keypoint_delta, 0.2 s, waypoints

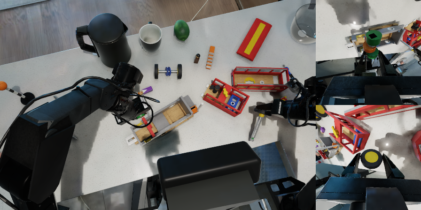R 383 736 182, -47 86 22, 86 50 -11, 60. L -57 666 150, 29 96 2, 87 -28 42, 30. Camera 816, 0 96 27, 100 0 0

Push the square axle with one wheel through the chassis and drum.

R493494493537523487467480504 L525499503495499492548486517
